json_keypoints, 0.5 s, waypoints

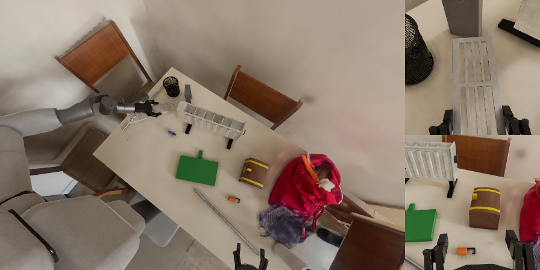R 256 -432 266, 88 38 -29, 41 -91 3, 72. L 512 267 65, 63 -44 -65, -58 -81 -1, 62. Camera 353 -161 871, 22 16 -96, 58 -81 0
{"right": {"points": [150.9, -477.6, 300.6, 237.5, -389.6, 264.6, 275.1, -473.9, 267.3]}, "left": {"points": [437.3, 319.4, 142.0, 488.7, 233.6, 64.0, 536.3, 300.4, 65.1]}}

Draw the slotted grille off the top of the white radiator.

{"left": {"points": [428.7, 275.6, 113.2, 497.2, 211.6, 35.6, 517.9, 246.4, 35.7]}}
